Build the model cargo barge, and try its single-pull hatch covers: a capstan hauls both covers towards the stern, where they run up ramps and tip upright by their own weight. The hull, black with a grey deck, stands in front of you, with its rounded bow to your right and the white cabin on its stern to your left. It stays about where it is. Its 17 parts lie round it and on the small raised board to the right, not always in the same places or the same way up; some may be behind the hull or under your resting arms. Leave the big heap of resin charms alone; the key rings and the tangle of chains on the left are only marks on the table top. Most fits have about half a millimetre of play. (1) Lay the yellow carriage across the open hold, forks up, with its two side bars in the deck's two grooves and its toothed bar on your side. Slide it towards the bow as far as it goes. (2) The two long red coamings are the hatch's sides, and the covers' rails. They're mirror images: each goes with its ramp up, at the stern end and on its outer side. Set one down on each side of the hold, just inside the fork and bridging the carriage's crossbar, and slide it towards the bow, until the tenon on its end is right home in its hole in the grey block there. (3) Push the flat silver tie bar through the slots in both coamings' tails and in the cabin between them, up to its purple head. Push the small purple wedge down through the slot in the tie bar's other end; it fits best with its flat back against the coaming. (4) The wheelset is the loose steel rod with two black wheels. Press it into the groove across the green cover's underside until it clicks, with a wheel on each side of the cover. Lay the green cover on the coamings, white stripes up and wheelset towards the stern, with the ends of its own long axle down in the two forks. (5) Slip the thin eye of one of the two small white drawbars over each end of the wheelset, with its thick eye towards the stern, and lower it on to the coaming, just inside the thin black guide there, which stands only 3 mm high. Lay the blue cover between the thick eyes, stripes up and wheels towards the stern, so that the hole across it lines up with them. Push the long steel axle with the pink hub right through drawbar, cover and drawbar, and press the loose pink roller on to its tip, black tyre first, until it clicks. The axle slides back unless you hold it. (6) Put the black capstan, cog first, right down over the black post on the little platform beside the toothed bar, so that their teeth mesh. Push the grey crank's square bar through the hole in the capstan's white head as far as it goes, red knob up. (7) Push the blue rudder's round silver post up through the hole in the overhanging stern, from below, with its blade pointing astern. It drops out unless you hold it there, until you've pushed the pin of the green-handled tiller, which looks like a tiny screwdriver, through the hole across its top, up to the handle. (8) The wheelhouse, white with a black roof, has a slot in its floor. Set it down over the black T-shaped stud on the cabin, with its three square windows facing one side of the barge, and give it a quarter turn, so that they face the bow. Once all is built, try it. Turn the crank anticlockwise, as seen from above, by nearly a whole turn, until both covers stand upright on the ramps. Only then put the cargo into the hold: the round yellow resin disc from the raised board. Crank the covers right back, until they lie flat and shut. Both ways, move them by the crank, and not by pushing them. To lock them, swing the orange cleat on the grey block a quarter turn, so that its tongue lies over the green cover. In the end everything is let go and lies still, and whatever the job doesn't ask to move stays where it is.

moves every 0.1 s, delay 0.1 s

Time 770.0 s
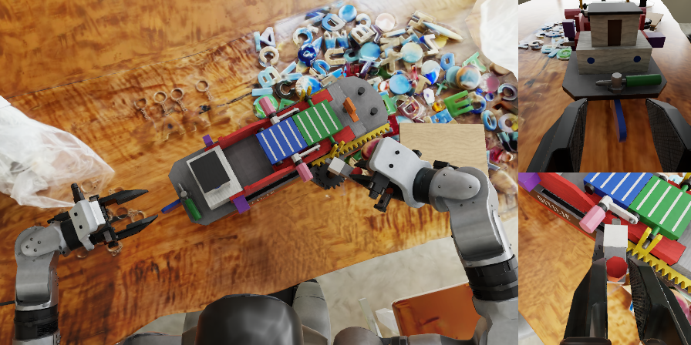C576 R539675293433566533544499590014e578644233 L459686282589521540541502409041e423683217

R497501496
R497501496
R496501497
R496501497
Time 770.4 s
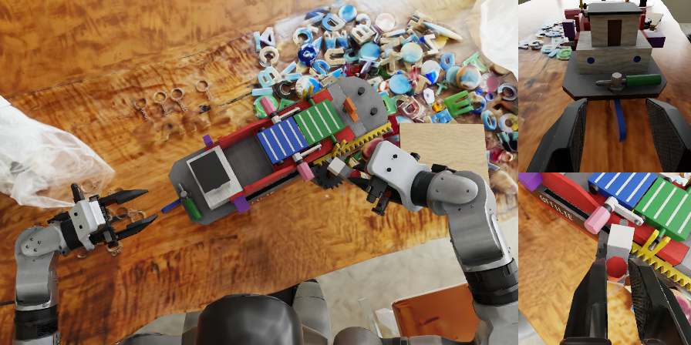C576 R538675292433566534544499590014e578644232 L459686282589521540541502409041e423683217

R496500498
R497501498
R497501499
R498500499
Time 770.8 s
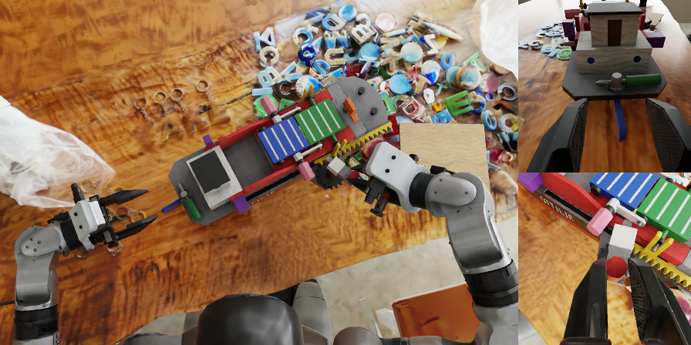C576 R538675291433566534545499589014e578644232 L459686282589521540541502409041e423683217

R498500499
R498501499
R498501499
R498500499
R498500499
R498501499
R498501499
R498500499
R498500499
R498500500
R498501500500500500523
R498501499500500500523
R498500499500499501517
R499499500
